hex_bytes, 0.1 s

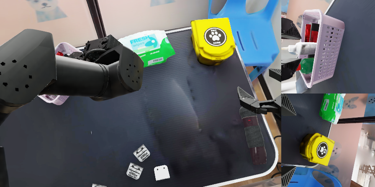R 326 639 269, -34 59 73, 87 -9 48, 104. L -244 691 327, -76 61 19, -25 0 -97, 45. Camera 815, 0 94 33, 100 0 0

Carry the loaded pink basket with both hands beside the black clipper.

8AA7038AF89581F6CF27D77580F76C7D68487AF929
